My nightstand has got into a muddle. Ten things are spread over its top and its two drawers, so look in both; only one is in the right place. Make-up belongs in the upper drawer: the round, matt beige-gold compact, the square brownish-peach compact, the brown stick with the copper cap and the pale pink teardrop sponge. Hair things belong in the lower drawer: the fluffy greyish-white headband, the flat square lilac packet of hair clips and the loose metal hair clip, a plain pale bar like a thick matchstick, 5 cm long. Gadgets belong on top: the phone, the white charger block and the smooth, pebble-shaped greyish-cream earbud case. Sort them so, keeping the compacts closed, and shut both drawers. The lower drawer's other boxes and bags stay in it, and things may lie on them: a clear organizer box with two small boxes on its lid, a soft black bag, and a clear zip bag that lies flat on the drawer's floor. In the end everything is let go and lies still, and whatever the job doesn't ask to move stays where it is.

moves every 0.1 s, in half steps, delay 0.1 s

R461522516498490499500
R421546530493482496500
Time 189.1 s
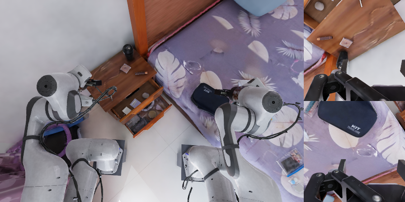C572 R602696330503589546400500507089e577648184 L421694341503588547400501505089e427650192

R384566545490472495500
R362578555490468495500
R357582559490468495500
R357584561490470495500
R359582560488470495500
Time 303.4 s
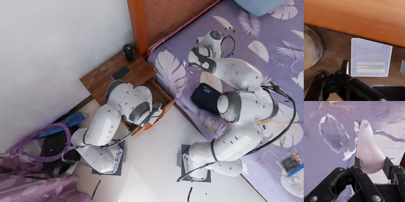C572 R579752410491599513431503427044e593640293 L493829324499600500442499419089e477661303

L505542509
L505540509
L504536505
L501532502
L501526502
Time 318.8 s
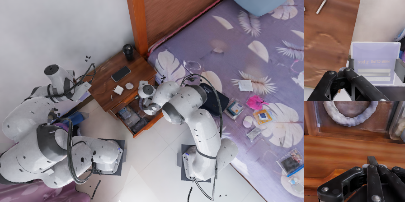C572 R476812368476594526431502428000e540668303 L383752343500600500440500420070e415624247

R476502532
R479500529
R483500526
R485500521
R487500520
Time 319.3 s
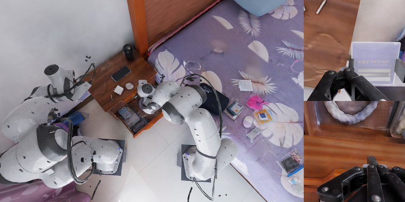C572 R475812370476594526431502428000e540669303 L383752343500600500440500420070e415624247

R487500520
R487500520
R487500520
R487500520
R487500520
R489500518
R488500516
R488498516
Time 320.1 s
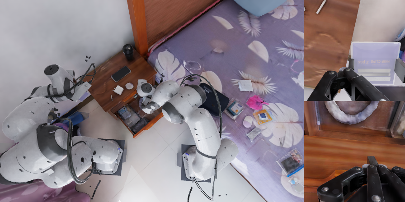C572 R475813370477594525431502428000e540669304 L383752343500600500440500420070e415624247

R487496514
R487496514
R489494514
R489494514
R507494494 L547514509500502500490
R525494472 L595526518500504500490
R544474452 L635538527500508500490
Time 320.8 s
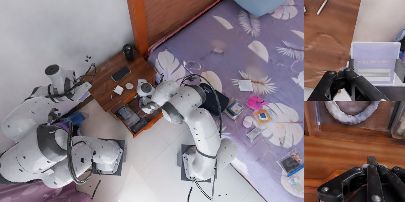C572 R475813370477594525431502428000e541668303 L390753344500600499439499421070e416624248

R561454432 L655544531502510499490
R594432458498500494540 L658548533502508499490
R619414488495500491540 L651552532502506499490
R641404519493500490540 L647556532500506500490
R656404533490498486540 L645560530500506500490
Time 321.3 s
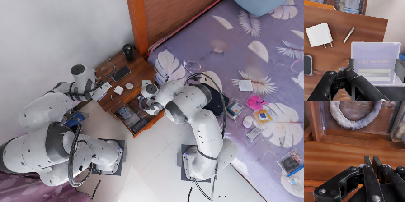C572 R487805369478594525430502429020e548661302 L417759348500600501434501425070e419623253

R659408536488496487540 L636566524498506501490
R653412532488496487540 L630572516498506501490
R645416526488496487540 L620582502498508501490
R638420522486496487540 L610588492498508501490
R633422521486496487534 L600598477499506502490
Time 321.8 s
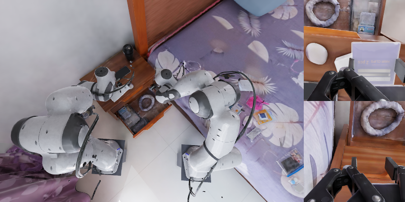C572 R517789383484597519430502429067e572649302 L445770348501600500429501429070e429624267

R630422524486496487526 L590604465499506502490
R627422529486496487517 L579612450501506502490
R625422534486498487509 L571618435500506500490
R624422538486498489500 L560626422501506502490
R623424541486498489500 L551632412499510502490
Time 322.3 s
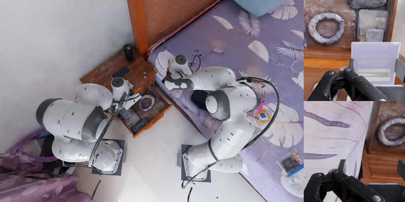C572 R540777392490599513430502428089e584644298 L460786338501600500427501432070e441628278

R621424543486498489500 L542636408499512502490
R620426546486498489500 L536640410499512502490
R616428545487498491500 L527646423499510502490
R614432546487498491500 L520654434499508502490
R602444541488498493500 L512666455
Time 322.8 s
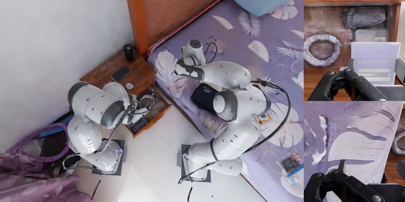C572 R564763402496600506431502428089e590642296 L469806322500600501422501437070e454641295

R588454537488498495500 L507678473
R565470531491498497500 L500686494
R550482527491498498500 L493692506
R532494518491500498500 L487676514
R520500513494500500500 L479658521
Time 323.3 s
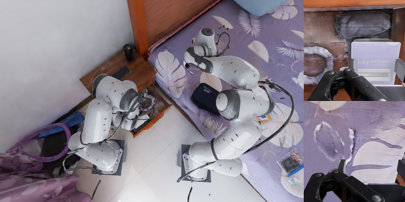C572 R578755409500600502431501428089e593643297 L470833319500600500422500437070e463665315

R510504505 L474630524
R504506501 L472606525
R501506498 L474586524
R501506496 L475572520
R501506496 L477568515
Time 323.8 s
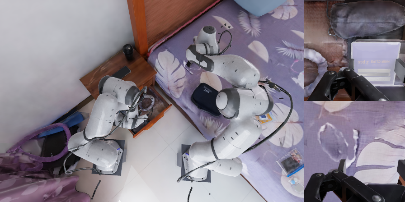C572 R579754410499600502431501428089e594645298 L467849323500600500423500436070e462683324

R500506494 L478566509
R500506494 L482566503
R501504496 L483566499
R499504496 L486560496
R499502496 L486556496
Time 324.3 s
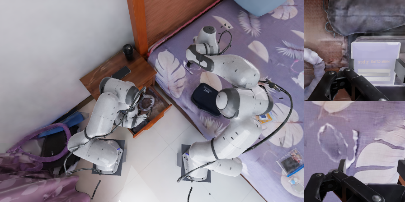C572 R580755410499600501431501428089e594645298 L466856325500600500423500436070e461690327

R499504496 L486548494
R499504496 L486542494
R499504496 L486536494
R499504496 L486532494
R499502496 L485530490
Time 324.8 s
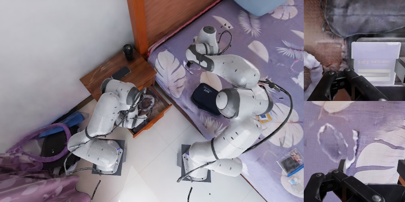C572 R580755410499600501431501428089e594645298 L466860326500600500423500436070e461695327

L483528486
L483526486500504500519
L484524488500504500519
L485522490500504500519
L485520492500504500512
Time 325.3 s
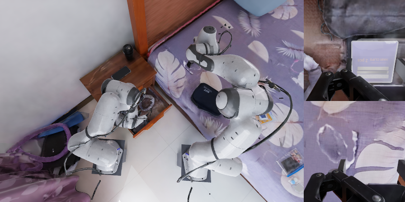C572 R580755409499600501431500428089e593645298 L465861325500600500423500437086e461696327

L485520492
L487520491
L489516493
L492514494
L494512493
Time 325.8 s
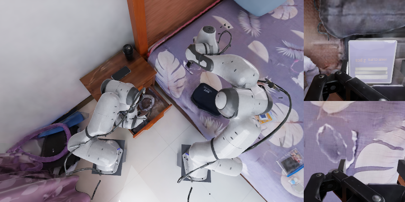C572 R579755409500600500431500428089e593645298 L464862325500600500422500437089e460697328

L494512493
L494512493
L493512492
L493512492
L494512493
L494510495
L495508497
L495508497
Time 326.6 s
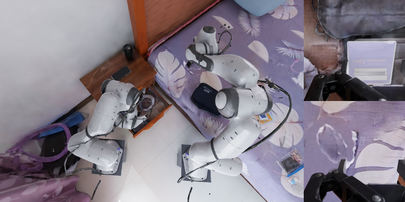C572 R579755409500600500431500428089e593645298 L464863325500600500422500438089e460698328

L494508495
L496508495
L497506497
L499506496
L499504496
L499504496
L499504496
L499504496
L499504496
L499504496
L499504498
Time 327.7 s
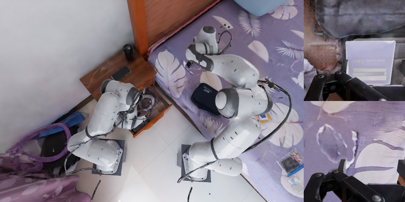C572 R579755409500600500431500428089e593645298 L463863324500600500421500438089e460698328

hold
hold
hold
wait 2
L500474492
L496450487
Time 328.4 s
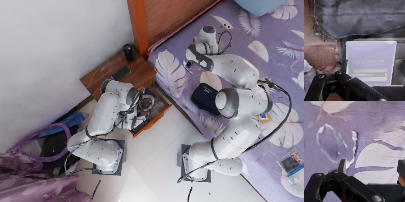C572 R579755409500600500431500428089e593645298 L464864324500600500421500438089e459697328

L492406488500500500460
L487366491498500501460
L481334499498506501460
L474314505499510502460
L467308501495514504469
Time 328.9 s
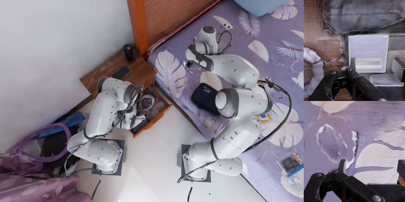C572 R579755409500600500431500428089e593645298 L463848326501600503420503440057e457683325

L464308498493516504479
L463308503493516504489
L463310509495516504500
L461314507494516502500
L459318504494516502500
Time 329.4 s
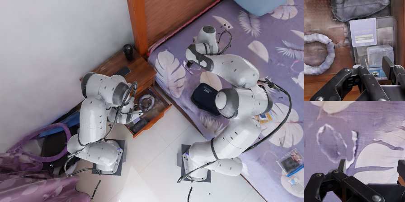C572 R579755409500600500431500428089e593645298 L459820331501600502414502448035e450653312

L452328502496516501500
L445338504496516501500
L438354508496518501500
L434368511496518501500
L428386519498518501500
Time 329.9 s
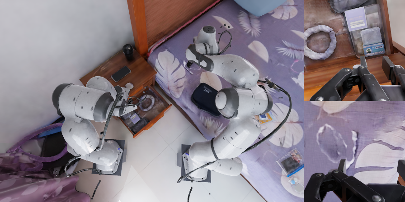C572 R579755409500600500431500428089e593645298 L448793338500600501409501459035e439631288

L424402525498516501500
L414422534498516501500
L406436542496516499500
L409454546496514499500
L417468545496512499500
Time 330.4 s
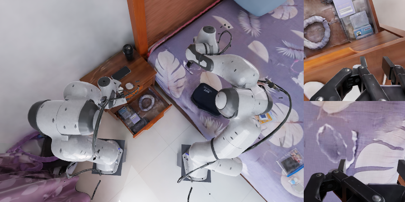C572 R579755409499600500431500428089e593645298 L432781348500600502405501469035e431626277

L437478535496510499500
L452486527494508500500
L469494515494504500500
L482498510494502500500
L492502500494500500500
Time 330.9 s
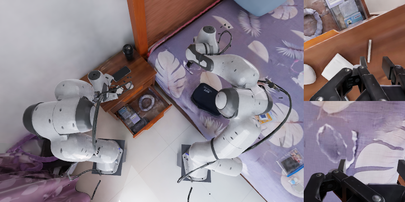C572 R579755409499600500431500428089e593645298 L423778353500600503404500473035e429626277

L499502496494500500500
L500500494493500498500
L500498494493500498500
L500498494493498498500
L500498494496498499500
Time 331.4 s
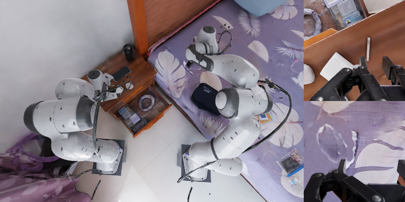C572 R579755409499600500431500428089e593645298 L423779353499600502403500474035e429626278

L500498494496498499500
L502498491496498499500
L502498491496498499500
L502498491496498499500
L502498491496498499500
L502498491496498499500
L502498493
L503498495
L504496499
